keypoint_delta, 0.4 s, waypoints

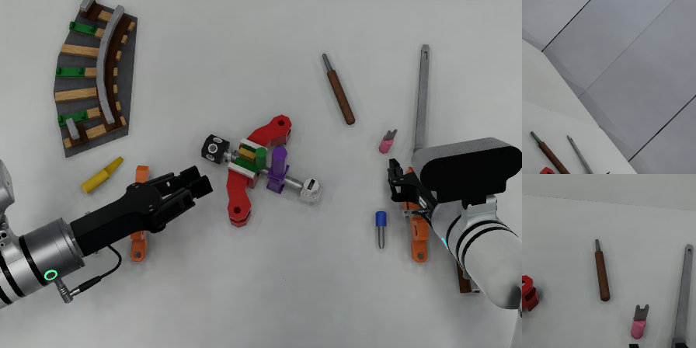R 192 715 282, -13 71 69, 98 -1 19, 32. L -74 615 223, 87 9 49, 41 -70 -59, 29. Camera 790, 0 93 35, 100 0 0

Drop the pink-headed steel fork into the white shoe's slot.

R487544555501498500492499499 L500500500498503503502497497
